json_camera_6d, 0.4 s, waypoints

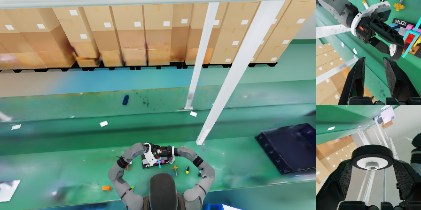R 6 324 894, -98 7 19, -16 34 -93, 58. L 0 285 819, 63 25 73, -67 65 36, 27. Camera 1129, -1 -66 -75
{"right": {"position": [0.006, 0.324, 0.894], "rotation": [0.128, 0.939, 0.320, -0.160, 0.338, -0.927], "gripper": 0.058}, "left": {"position": [0.000, 0.285, 0.819], "rotation": [0.383, 0.718, -0.582, -0.672, 0.648, 0.358], "gripper": 0.027}}

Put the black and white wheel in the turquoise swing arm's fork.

{"right": {"position": [0.006, 0.324, 0.894], "rotation": [0.129, 0.938, 0.321, -0.161, 0.340, -0.927], "gripper": 0.018}, "left": {"position": [-0.035, 0.305, 0.847], "rotation": [0.291, 0.779, -0.555, -0.791, 0.522, 0.318], "gripper": 0.026}}
